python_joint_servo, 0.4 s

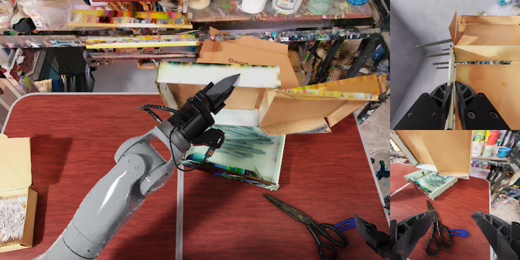R joints -130 -76 151 -121 9 28 71, 250 -416 166, 75 29 -59, 35 -94 -1, 79. L joints 73 -69 -54 -112 67 -6 -6, 477 -86 374, 65 -72 24, 25 -10 -96, 4. Camera 103 -4 835, 48 0 -88, 0 -100 0
right.servo_j([-2.275, -1.330, 2.636, -2.114, 0.151, 0.496, 1.242])
right.gripper.move(0.079)
left.servo_j([1.270, -1.203, -0.936, -1.948, 1.178, -0.109, -0.110])
left.gripper.move(0.004)

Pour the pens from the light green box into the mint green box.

left.servo_j([1.318, -1.151, -1.148, -2.266, 0.978, 0.194, -0.681])
left.gripper.move(0.000)
